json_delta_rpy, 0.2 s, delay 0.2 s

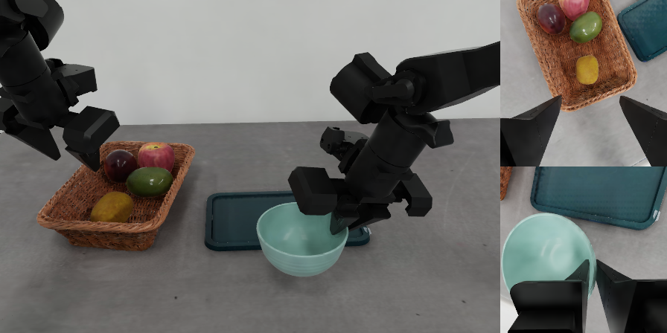R 292 -117 91, 25 29 -92, 26 -94 -22, 5. L 380 250 161, 28 -16 -95, -50 -86 0, 73. Camera -210 29 458, 88 -5 -47, -5 -100 0

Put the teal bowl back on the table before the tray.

{"right": {"position": {"x": -34.2, "y": -7.6, "z": -7.9}, "grip": 0.00}}
